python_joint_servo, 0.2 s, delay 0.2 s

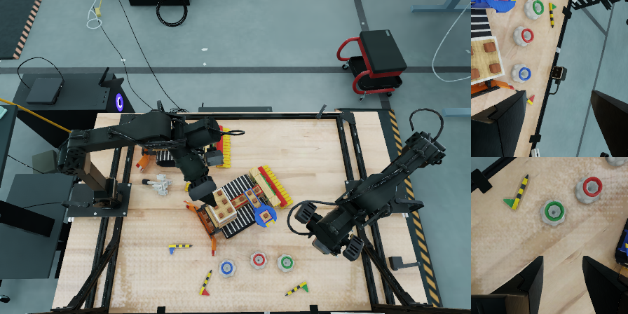R joints 36 82 81 -71 1 -15, -175 -209 221, -20 24 -95, 63 77 7, 30. L joints 3 96 107 -73 36 -30, -84 78 317, -55 -41 -73, -70 -24 67, 52. Camera -304 19 1016, 43 -1 -90, -1 -100 0
right.servo_j([0.627, 1.432, 1.420, -1.239, 0.014, -0.266])
right.gripper.move(0.030)
left.servo_j([0.060, 1.684, 1.868, -1.274, 0.630, -0.518])
left.gripper.move(0.052)

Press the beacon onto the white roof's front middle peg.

right.gripper.move(0.031)
left.servo_j([0.121, 1.564, 1.688, -1.143, 0.722, 0.091])
left.gripper.move(0.051)
